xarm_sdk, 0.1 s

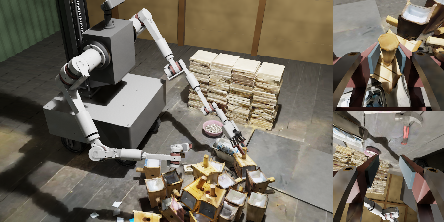R 493 -144 225, -10 79 -61, -94 -28 -20, 37. L 817 5 166, 69 -34 -64, -44 -90 0, 27. Camera 873 -1470 1412, -28 77 -56, 94 34 0
right.set_servo_cartesian([492.5, -143.6, 225.2, -161.4, 50.1, -59.1])
right.set_gripper_position(397)
left.set_servo_cartesian([817.0, 4.6, 165.9, -180.0, -50.1, -26.2])
left.set_gripper_position(293)

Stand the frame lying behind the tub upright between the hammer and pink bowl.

right.set_servo_cartesian([491.4, -141.9, 222.8, -161.9, 49.7, -59.2])
right.set_gripper_position(396)
left.set_servo_cartesian([817.0, 5.8, 193.3, -180.3, -50.5, -26.2])
left.set_gripper_position(4)
